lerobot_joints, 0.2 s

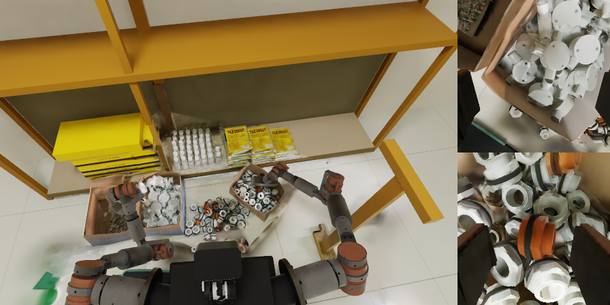R joints -33 67 15 -50 58 52 47, 618 -260 173, 34 11 -94, -5 -99 -13, 46. L joints -114 -107 74 -118 22 121 -28, 457 442 346, 25 -1 -97, 64 -75 17, 72. Camera -124 -23 1629, 56 -3 -83, -7 -100 -1
{"right_j1.pos": -33.0, "right_j2.pos": 66.9, "right_j3.pos": 15.2, "right_j4.pos": -50.0, "right_j5.pos": 58.0, "right_j6.pos": 51.6, "right_j7.pos": 46.9, "right_grip.pos": 64, "left_j1.pos": -114.0, "left_j2.pos": -106.8, "left_j3.pos": 74.3, "left_j4.pos": -118.4, "left_j5.pos": 22.5, "left_j6.pos": 121.0, "left_j7.pos": -28.2, "left_grip.pos": 100}

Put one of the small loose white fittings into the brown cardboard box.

{"right_j1.pos": -32.0, "right_j2.pos": 65.9, "right_j3.pos": 14.3, "right_j4.pos": -52.6, "right_j5.pos": 58.4, "right_j6.pos": 52.4, "right_j7.pos": 43.6, "right_grip.pos": 63, "left_j1.pos": -114.2, "left_j2.pos": -106.9, "left_j3.pos": 74.5, "left_j4.pos": -118.1, "left_j5.pos": 22.5, "left_j6.pos": 121.0, "left_j7.pos": -28.3, "left_grip.pos": 100}
